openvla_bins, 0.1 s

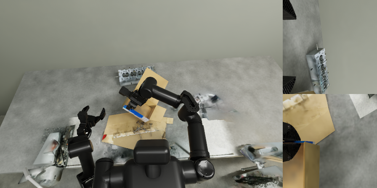R -100 101 1200, -38 34 86, 43 -76 49, 3. L -318 91 1141, 17 -65 74, 99 13 -11, 105. Camera 1244, -3 -55 -83

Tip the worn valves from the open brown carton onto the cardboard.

128 128 128 128 128 128 0 128 128 128 128 128 128 255
